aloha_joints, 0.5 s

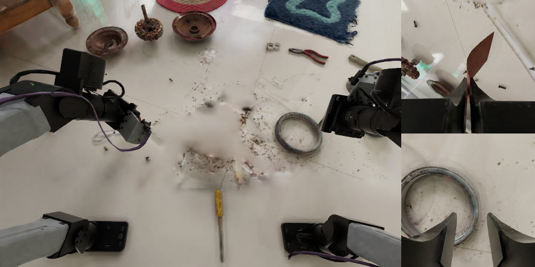R joints -12 76 43 -22 0 0, 300 -373 70, 57 -12 -81, -20 -98 0, 41. L joints -13 81 53 -34 9 111, 344 233 102, 42 -26 -87, -69 53 -49, 3. Camera 54 8 551, 41 1 -91, 1 -100 0
[-0.235, 1.408, 0.925, -0.588, 0.157, 1.941, 0.03, -0.208, 1.319, 0.753, -0.381, -0.002, -0.003, 0.48]

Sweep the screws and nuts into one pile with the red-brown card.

[-0.095, 1.661, 1.176, -0.501, 0.218, 1.966, 0.00, -0.208, 1.319, 0.753, -0.380, -0.002, -0.003, 0.46]
